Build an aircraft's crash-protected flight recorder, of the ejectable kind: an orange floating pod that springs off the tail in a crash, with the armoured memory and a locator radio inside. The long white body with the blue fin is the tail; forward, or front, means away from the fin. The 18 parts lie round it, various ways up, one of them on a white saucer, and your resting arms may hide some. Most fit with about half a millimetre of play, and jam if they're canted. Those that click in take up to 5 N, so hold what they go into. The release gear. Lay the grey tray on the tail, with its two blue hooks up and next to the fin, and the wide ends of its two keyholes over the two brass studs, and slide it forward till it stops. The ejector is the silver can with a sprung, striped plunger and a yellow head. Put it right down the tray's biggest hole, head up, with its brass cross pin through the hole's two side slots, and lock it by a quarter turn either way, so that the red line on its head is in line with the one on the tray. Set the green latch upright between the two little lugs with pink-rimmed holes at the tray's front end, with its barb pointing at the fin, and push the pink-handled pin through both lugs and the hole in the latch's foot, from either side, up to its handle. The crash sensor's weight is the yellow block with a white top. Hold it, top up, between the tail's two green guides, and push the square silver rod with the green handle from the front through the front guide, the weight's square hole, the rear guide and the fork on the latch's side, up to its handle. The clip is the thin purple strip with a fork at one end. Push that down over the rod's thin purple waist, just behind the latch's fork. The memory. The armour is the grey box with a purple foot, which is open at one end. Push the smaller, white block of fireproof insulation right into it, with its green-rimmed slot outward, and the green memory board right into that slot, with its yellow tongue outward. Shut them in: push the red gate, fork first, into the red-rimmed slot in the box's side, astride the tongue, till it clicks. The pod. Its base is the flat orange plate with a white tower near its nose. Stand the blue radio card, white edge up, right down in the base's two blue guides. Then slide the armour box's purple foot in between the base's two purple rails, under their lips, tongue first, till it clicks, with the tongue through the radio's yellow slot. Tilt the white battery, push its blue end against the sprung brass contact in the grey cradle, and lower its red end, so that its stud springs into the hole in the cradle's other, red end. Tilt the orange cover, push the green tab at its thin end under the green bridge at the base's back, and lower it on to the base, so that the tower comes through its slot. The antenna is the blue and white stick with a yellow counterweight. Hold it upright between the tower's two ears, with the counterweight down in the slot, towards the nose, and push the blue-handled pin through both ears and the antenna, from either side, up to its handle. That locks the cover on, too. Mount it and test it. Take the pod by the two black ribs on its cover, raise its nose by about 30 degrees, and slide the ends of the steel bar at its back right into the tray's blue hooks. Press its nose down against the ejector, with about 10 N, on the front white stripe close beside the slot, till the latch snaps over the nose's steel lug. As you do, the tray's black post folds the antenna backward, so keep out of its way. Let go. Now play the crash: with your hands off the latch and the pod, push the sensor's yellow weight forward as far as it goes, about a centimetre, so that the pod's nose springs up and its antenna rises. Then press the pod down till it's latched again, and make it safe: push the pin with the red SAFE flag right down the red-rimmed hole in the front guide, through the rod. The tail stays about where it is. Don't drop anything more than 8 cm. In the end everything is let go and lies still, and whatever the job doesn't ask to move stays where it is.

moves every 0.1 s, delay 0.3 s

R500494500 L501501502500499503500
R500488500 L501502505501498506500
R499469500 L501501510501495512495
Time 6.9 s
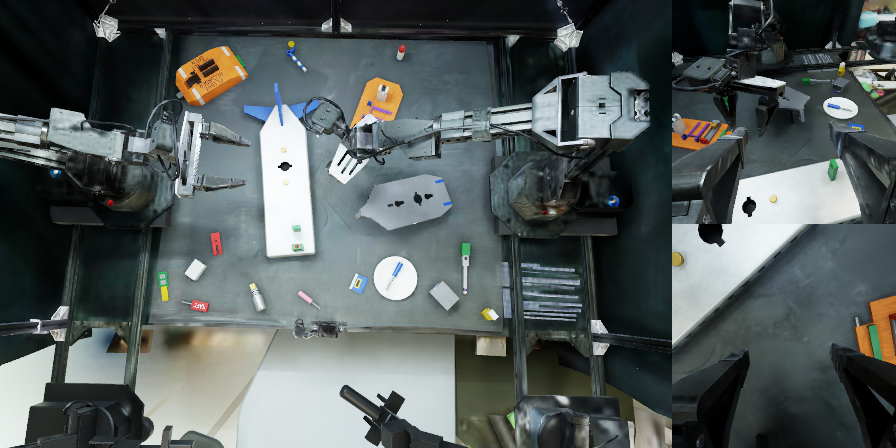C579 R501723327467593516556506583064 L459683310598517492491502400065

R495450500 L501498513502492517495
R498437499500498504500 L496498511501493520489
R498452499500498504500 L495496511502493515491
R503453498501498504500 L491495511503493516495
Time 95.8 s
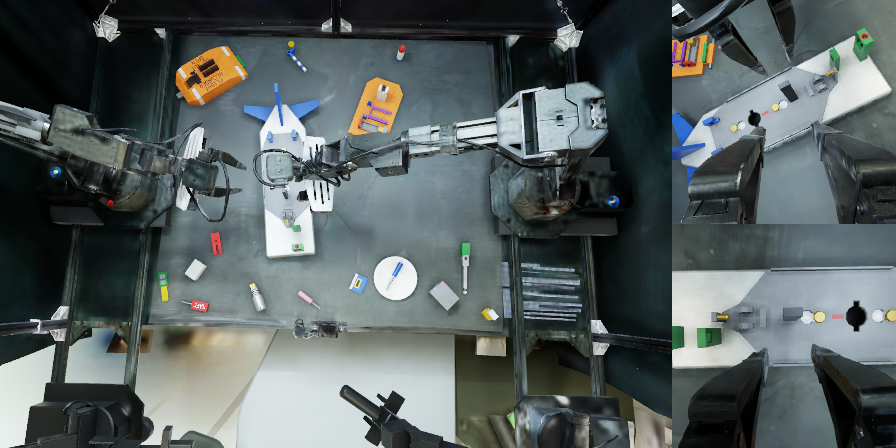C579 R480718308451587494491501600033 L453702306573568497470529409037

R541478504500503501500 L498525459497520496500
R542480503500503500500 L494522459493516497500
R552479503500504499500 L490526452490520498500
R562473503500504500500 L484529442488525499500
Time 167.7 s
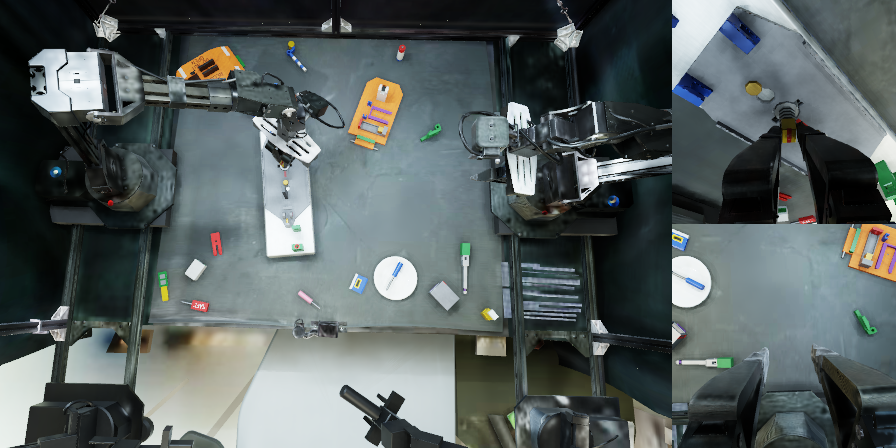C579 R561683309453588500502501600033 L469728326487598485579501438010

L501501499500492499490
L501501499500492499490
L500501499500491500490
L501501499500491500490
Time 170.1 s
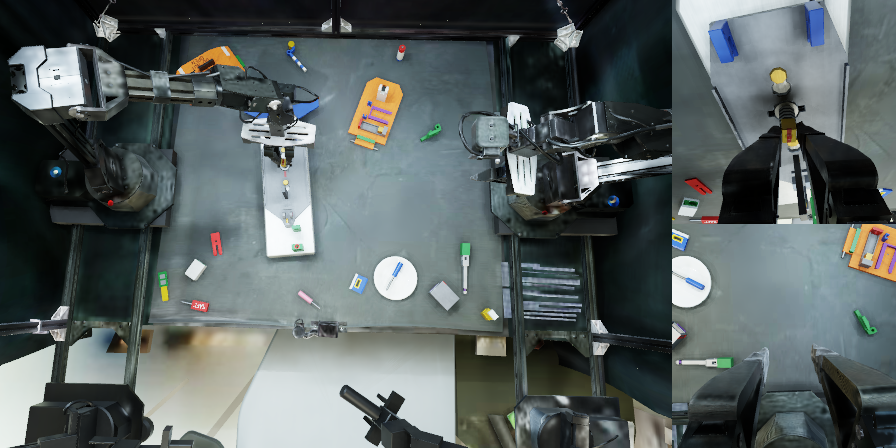C579 R561683309453588500502501600033 L469728326498598481600501493011

L501502499499492500490
L501501499500492500490
L501501499500494500490
hold
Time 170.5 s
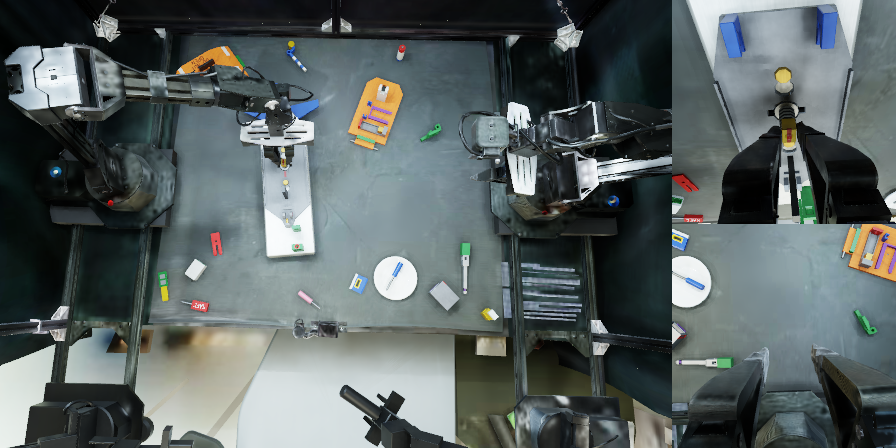C579 R561683309453588500502501600033 L469728326500598481600500503011

hold
hold
hold
hold
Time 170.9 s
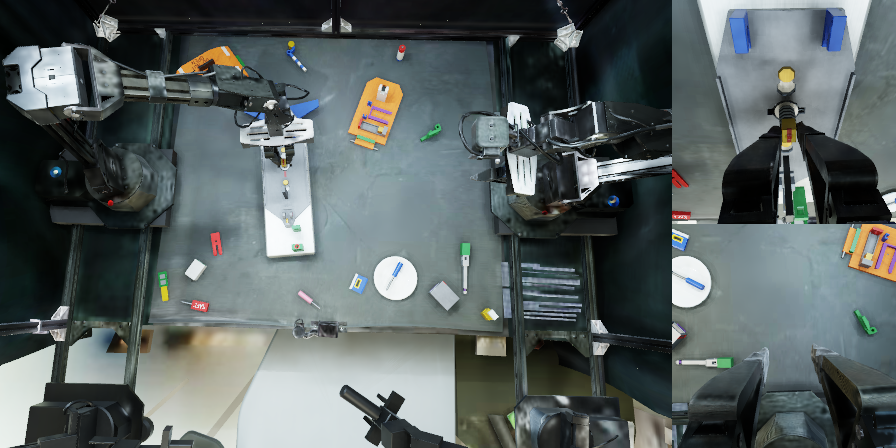C579 R561683309453588500502501600033 L469728326501598481600501509010

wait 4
L501501499500500499520
L501501499500500499520
L500502499500500500515
hold
hold
hold
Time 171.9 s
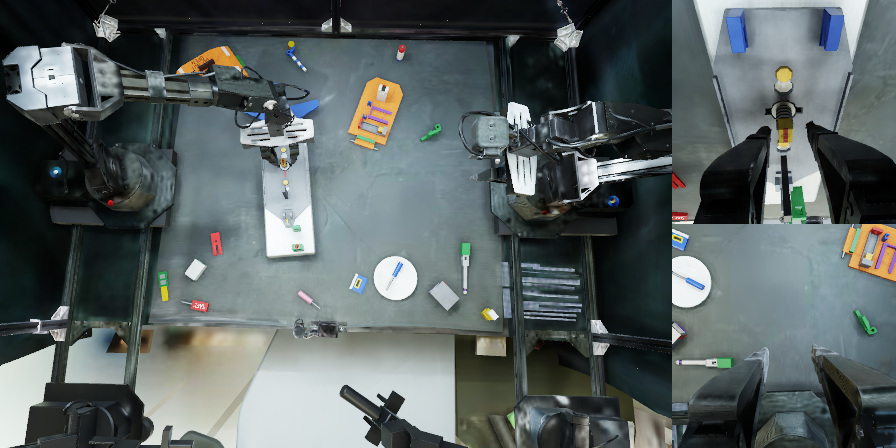C579 R561683309453588500502501600033 L470728326502598481600500509028

hold
L499499499
L499496500
L500488500
L501479501
L504468496501504497500
L507460493501508494500
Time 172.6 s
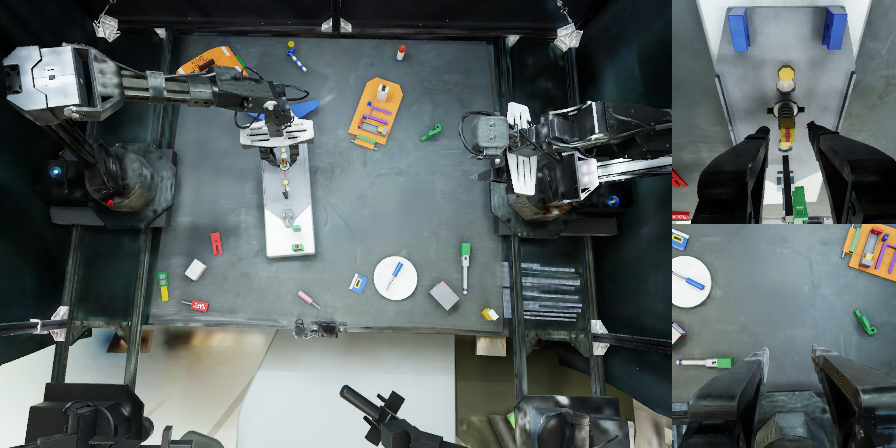C579 R561683309453588500502501600033 L469728326500598481600501509029

L508463481502519492500
L509467471503528490500
L509474464504533489500
L510477462504534488500
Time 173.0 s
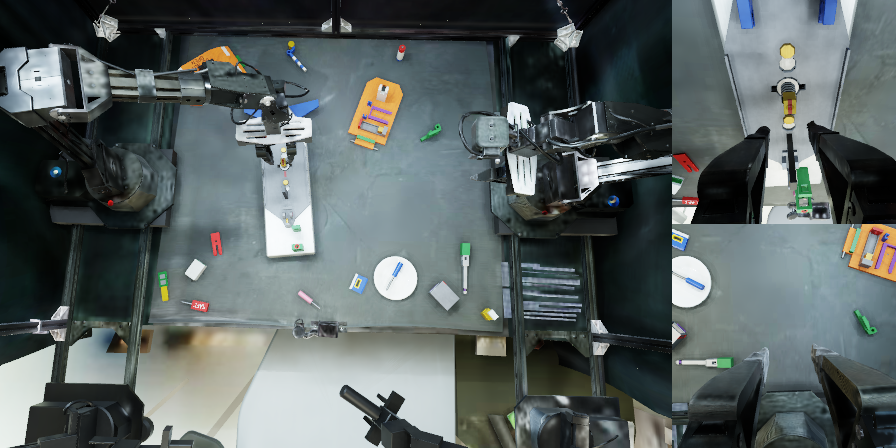C579 R561683309453588500502501600033 L468721324500598480600501506029

L510482462503535488500
L511484462503535487500
L511487462504535487500
L511488461504535487500
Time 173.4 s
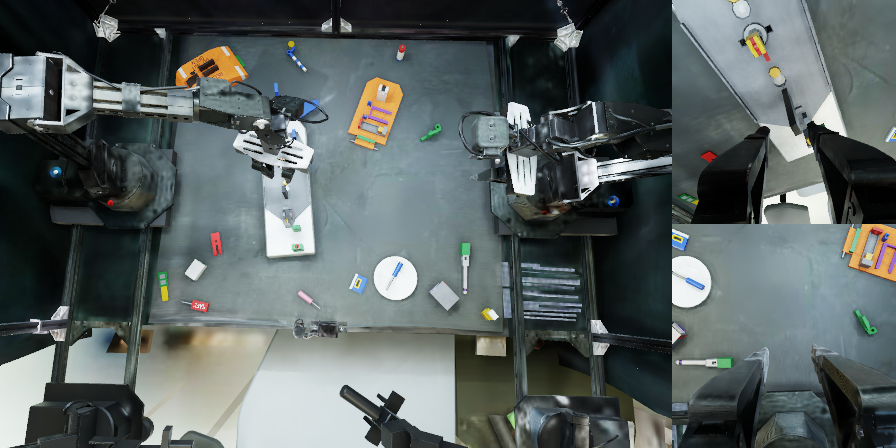C579 R561683309453588500502501600033 L469714310503599483592491463029

L512491461504535487500
L512492460503534486500
L512496460503534486500
L512500459504534487500
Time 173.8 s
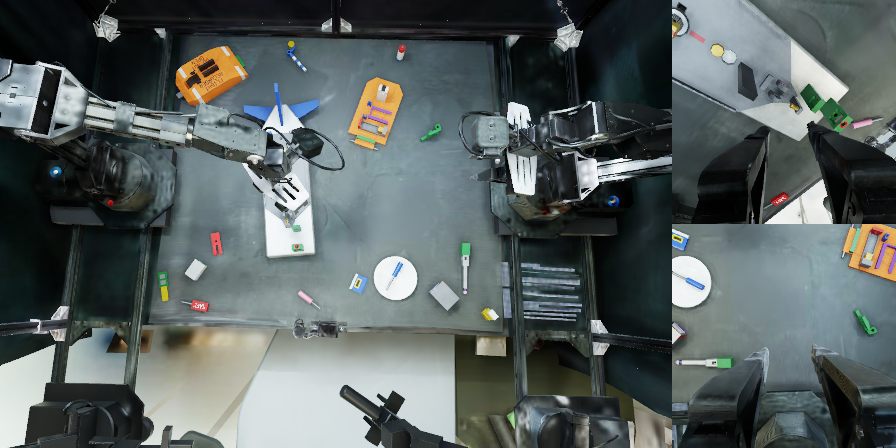C579 R561683309453588500502501600033 L471712296508598485565483426029

L512505459504534487500
L512509458504535487500
L513511458504534486500
L513514457505534486500
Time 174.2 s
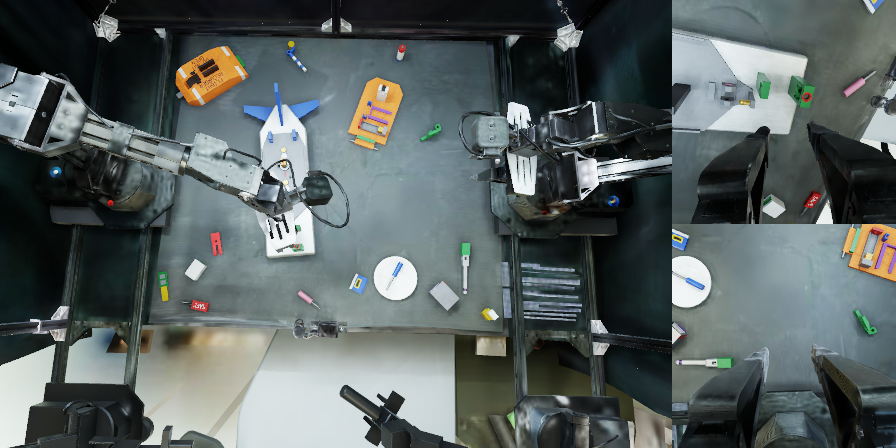C579 R561683309453588500502501600033 L473713282515598484526480405029

L513519456505534486500
L513522456505534486500
L514523458504531486500
L514524461504529487500
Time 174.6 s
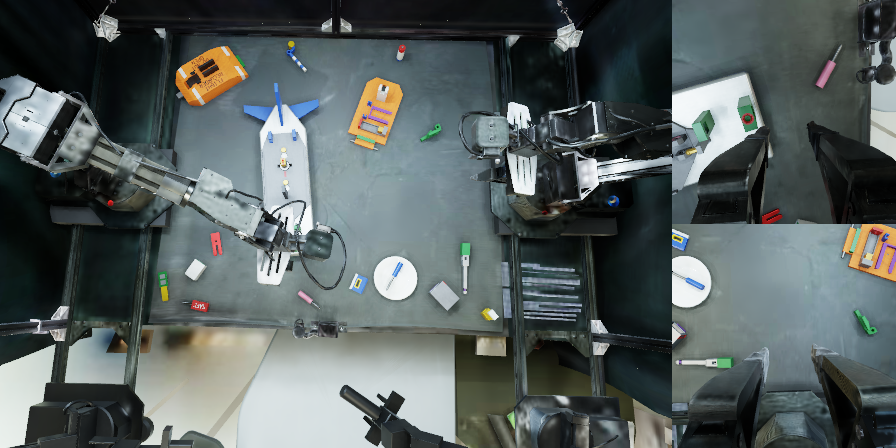C579 R561683309453588500502501600033 L474718269521596482486485402029

L512516472502520490500
L510508481500512493500
L509500491499505495500
L509495495499501496500
